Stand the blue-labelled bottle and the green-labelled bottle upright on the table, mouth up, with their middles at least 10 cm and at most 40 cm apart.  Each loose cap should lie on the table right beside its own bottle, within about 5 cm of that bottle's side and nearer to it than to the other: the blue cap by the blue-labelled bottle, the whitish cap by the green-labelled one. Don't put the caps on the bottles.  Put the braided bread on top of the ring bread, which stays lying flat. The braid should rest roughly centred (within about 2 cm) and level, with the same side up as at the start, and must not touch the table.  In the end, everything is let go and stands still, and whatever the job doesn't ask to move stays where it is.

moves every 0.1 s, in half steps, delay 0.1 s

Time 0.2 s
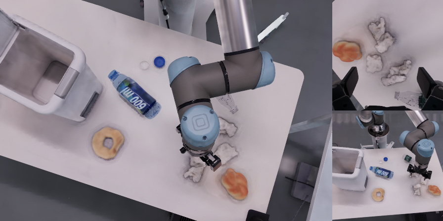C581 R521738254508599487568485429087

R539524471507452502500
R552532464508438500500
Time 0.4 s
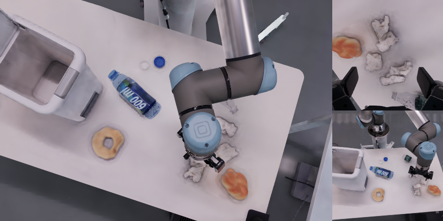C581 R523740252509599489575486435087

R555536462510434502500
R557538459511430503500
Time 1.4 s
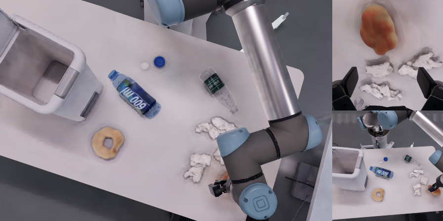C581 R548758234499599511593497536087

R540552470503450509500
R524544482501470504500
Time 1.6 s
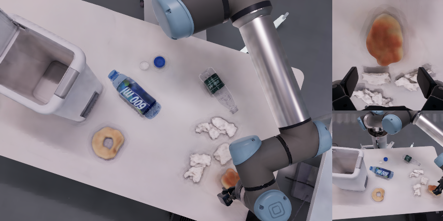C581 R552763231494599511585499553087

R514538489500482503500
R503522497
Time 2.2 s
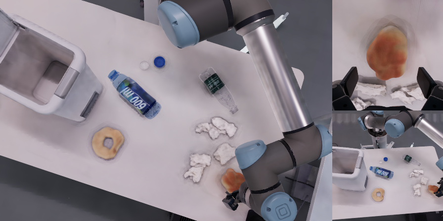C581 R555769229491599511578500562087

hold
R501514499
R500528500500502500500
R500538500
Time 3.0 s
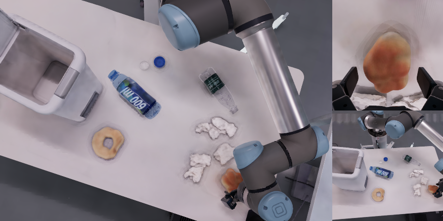C581 R555776229491599511579500562087

R499508501
hold
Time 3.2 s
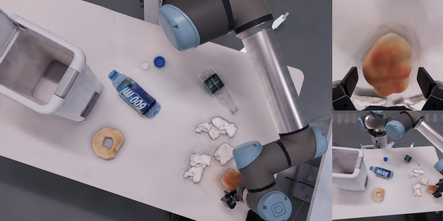C581 R555777229491599511579500562087

hold
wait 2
R500500500501500499460
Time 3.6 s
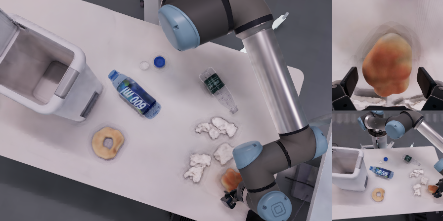C581 R555777229491599511579500562087

R500500500501500499460
R500500500500500500460
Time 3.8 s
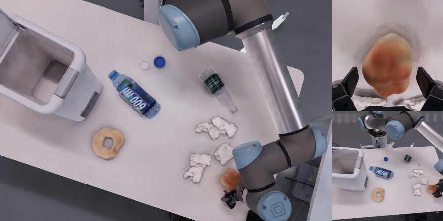C581 R555777229492599511579500562069

R499500499500500500460
R499500499500500500460
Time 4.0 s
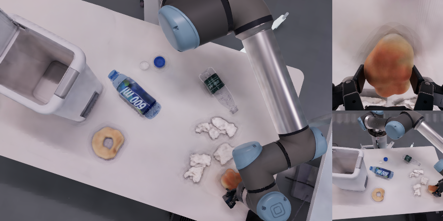C581 R555777229491599511579500562067

R500496500500500500460
R499498501500500500460
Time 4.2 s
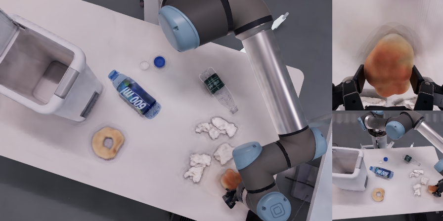C581 R555777229492599511579500562067

hold
R500476500
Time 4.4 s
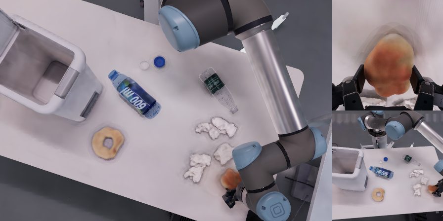C581 R555777229491599511579500562067

R500458500
R494420497
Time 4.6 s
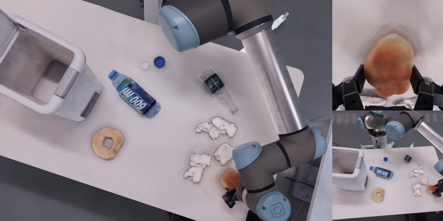C581 R555776229491599512579500562067

R490396498
R456388498
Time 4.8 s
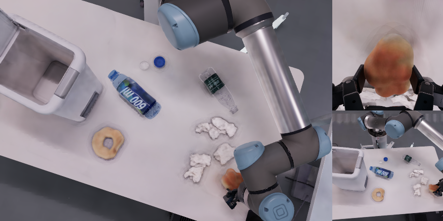C581 R554769229491599512579499562067

R425400500
R385432499
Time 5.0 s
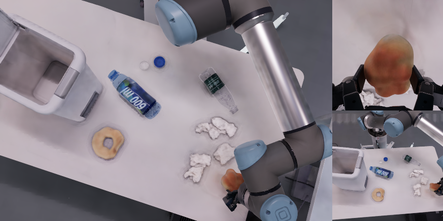C581 R550760229491599512579499562067

R368458501
R356488503
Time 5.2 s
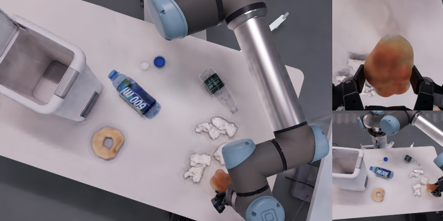C581 R536754229492599512579499562067

R356500505
R357508510
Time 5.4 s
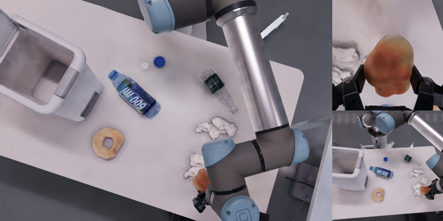C581 R527754230492599512579499562067

R358510517
R361510528
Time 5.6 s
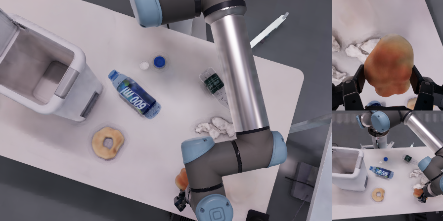C581 R513755231492599512579499562067

R362512538
R365510549
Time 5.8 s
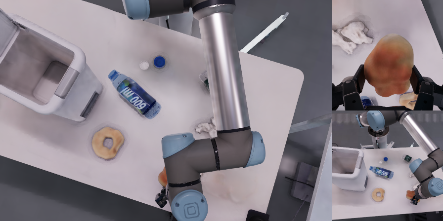C581 R501757233492599512579499562067

R367510555
R373510567
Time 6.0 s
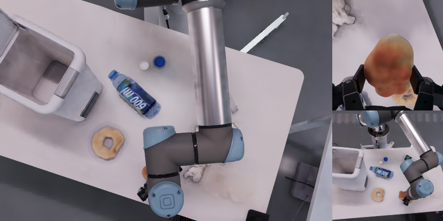C581 R488758238492599512579499562067

R377512574
R381514581
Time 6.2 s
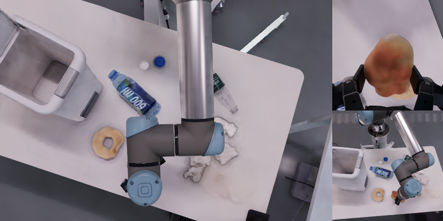C581 R477760244492599512579499562067

R384516581
R391524577499498501490
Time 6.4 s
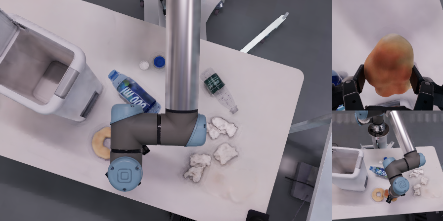C581 R466761252492599512579499562067

R398530570
R428536549
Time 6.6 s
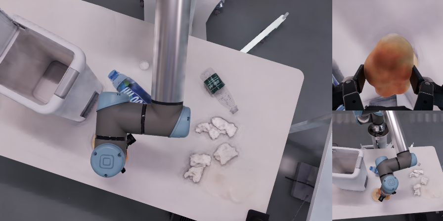C581 R456764259491599511578500562067

R455536532
R484530512
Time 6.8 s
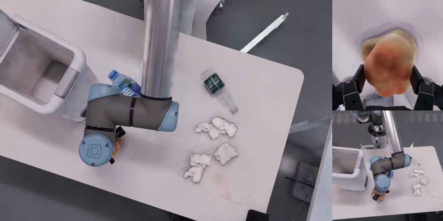C581 R450767263491599511578500562067

R493526507
R500514500
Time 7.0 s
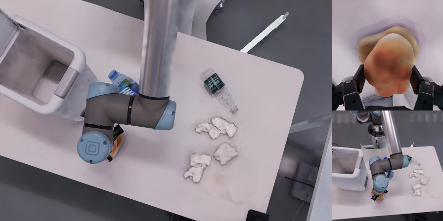C581 R448770264491599511578500562067

R500506500
hold
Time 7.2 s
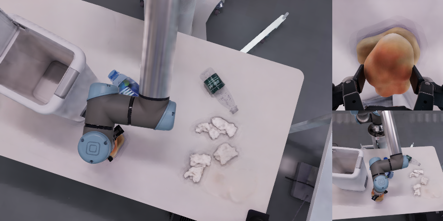C581 R448771264491599511578500562067

hold
hold
R500500500500500500521
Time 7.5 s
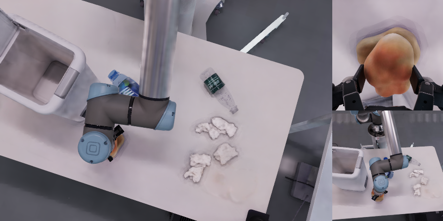C581 R448771264491599511578500562067

R500500500500500500521
R500500500500500500521
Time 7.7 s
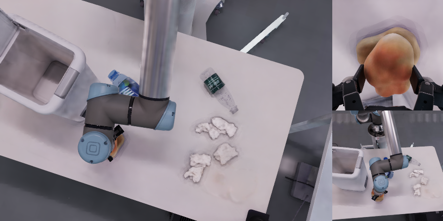C581 R448771264491599511578500562070

R500500500500500500513
hold
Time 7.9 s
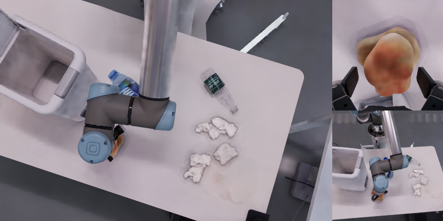C581 R448771264491599511578500562087

hold
R501480499
R503460497
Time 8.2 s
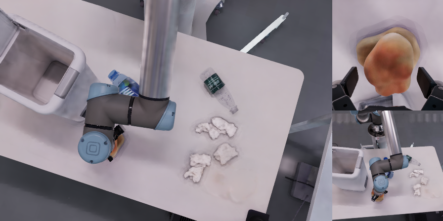C581 R448771264491599511578500562087

R517428498496498498500
R530412499490496498500
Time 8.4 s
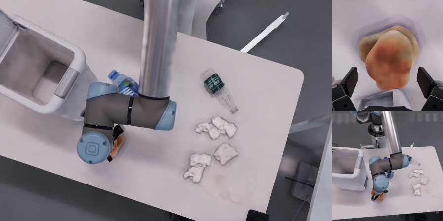C581 R449768264491599511578500562087

R567422521479488495500
R594444543469484494500
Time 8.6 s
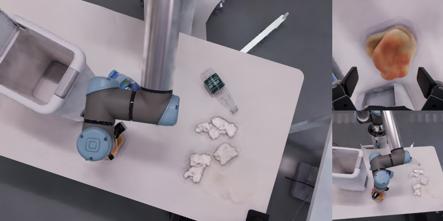C581 R452760264492599507577502564087

R613468566459480492500
R607478574456480489500
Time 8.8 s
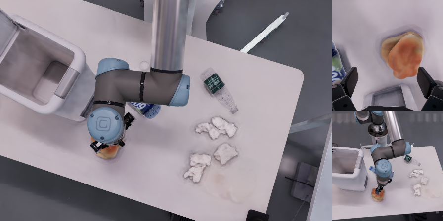C581 R461756269494600496573507568087

R584488597455480488500
R561486610455480485500
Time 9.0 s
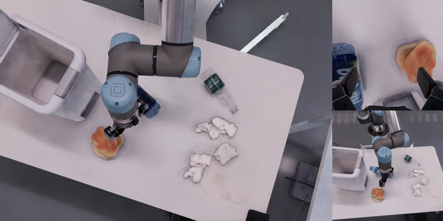C581 R471755276498598482569514571087

R526488625457484484500
R504490629458486482500
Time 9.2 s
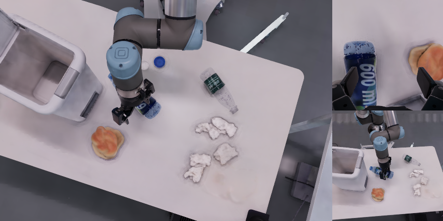C581 R476753290506594465565523572087

R486510610465490484500
R484526587471490487500
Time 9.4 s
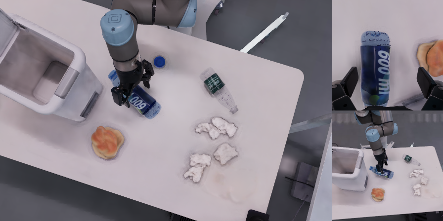C581 R476753299511589457564527572087

R486538544485494493500
R488538517493498496500
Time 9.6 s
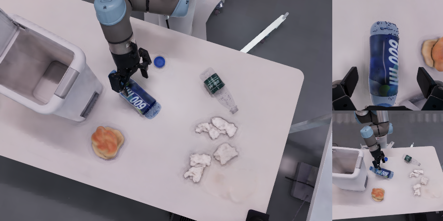C581 R474756306516585450563530571087

R494522497
R497508500
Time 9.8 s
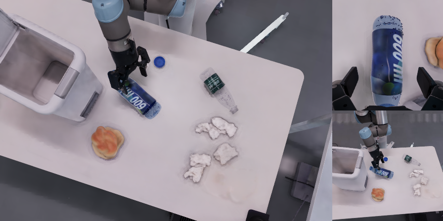C581 R473759307517584448563531571087

hold
hold
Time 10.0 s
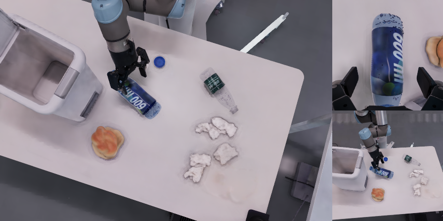C581 R473760307517584448564531571087

R494522494
R490544490
R485564484
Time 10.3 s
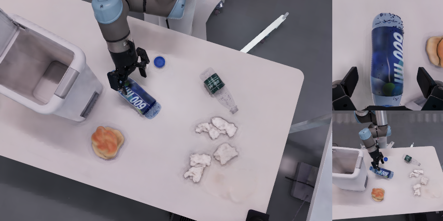C581 R473762306517584448564531571087

R483564483
R486552486
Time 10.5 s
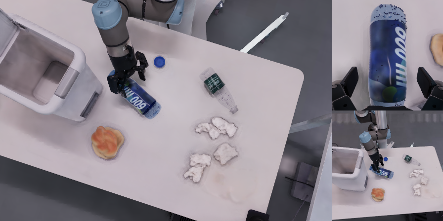C581 R471768305517584448564531571087

R492536491
R497514494
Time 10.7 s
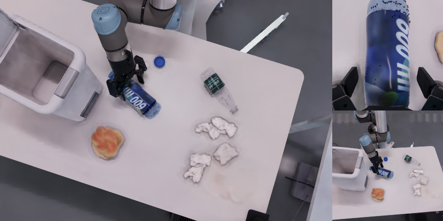C581 R470773304517584448564531571087

R499506496
hold
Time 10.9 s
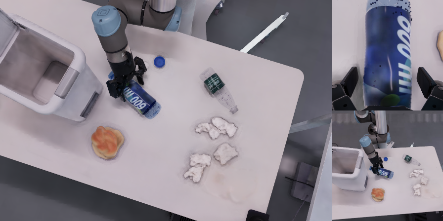C581 R470774303517584448564531571087

hold
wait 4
R500500500500500500460
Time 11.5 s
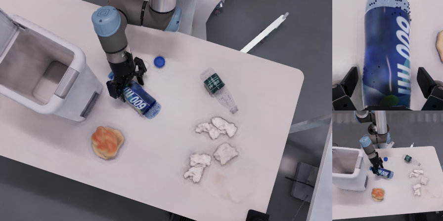C581 R470774303517584448564531571087

R500500500500500500460
R500500500500500500460
